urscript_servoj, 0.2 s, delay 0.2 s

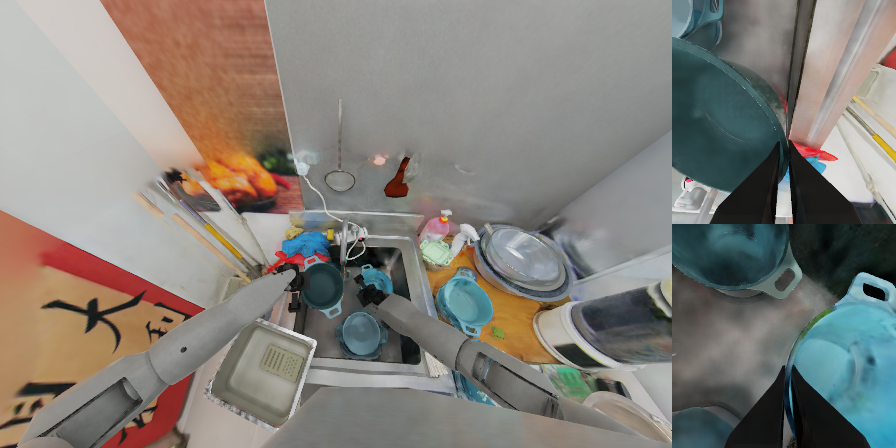R joints -16 -25 62 66 -38 -27 -12, 488 -80 100, 45 20 -87, 54 -84 9, 6. L joints 12 48 -47 -108 -75 -37 64, 444 203 334, 25 -2 -97, -4 100 -3, 9. Torso joints -132. Base. Camera 161 57 1092, 62 0 -79, 1 -100 0
servoj([-0.2821, -0.4392, 1.0739, 1.1528, -0.6630, -0.4705, -0.2074]) # right
rq_move(237) # right
servoj([0.2067, 0.8412, -0.8188, -1.8923, -1.3172, -0.6421, 1.1184]) # left
rq_move(228) # left
set_torso([-0.132])
set_base([0.000, 0.000, 0.0000])

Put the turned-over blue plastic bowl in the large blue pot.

servoj([-0.2312, -0.5209, 0.9850, 1.4217, -0.7438, -0.6364, -0.3555]) # right
rq_move(255) # right
rq_move(255) # left
set_base([0.000, 0.000, 0.0002])
